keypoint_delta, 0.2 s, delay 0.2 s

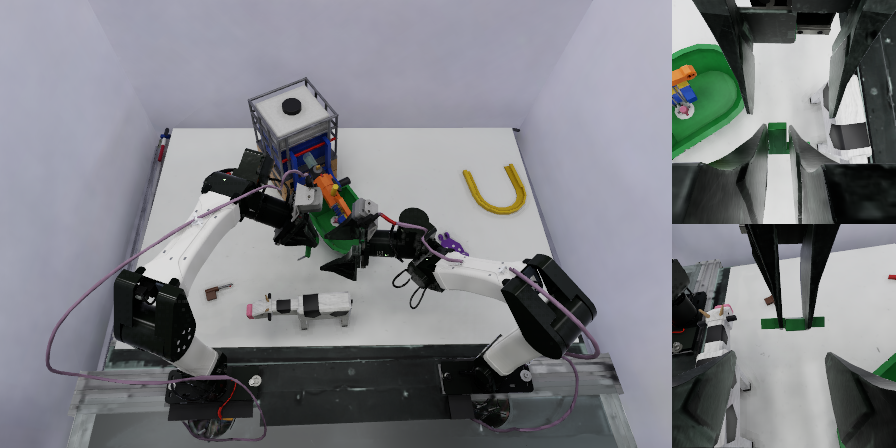R -1 789 410, -100 6 7, 8 11 99, 76. L -30 765 426, 87 50 -7, -3 -9 -100, 15. Camera 981, 2 86 52, 100 -2 0

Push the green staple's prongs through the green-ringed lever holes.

R500500500500499496501500505 L505507496504492503505490472
